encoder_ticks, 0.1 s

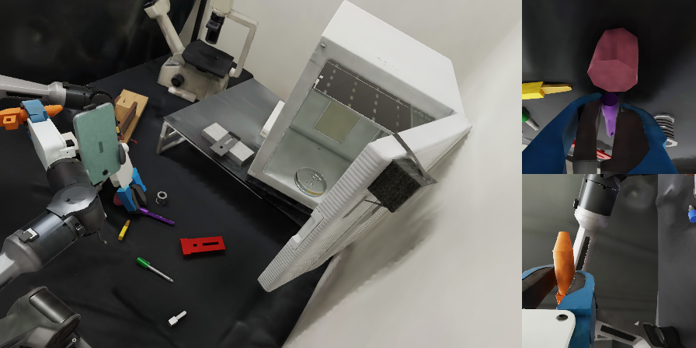R joints 4 42 -42 72 63 141, 182 8 326, 45 85 -26, 2 -30 -95, 21. L joints -32 126 -107 -29 66 3, 363 -154 19, 2 -51 -86, 94 30 -16, 14. Camera -174 -509 867, 74 13 -66, 47 -80 37
2099,2522,1571,2866,2764,3650,21,1686,3483,829,1716,2795,2077,14

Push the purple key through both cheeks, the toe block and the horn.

2099,2522,1571,2866,2764,3650,3,1682,3413,879,1719,2760,2064,0
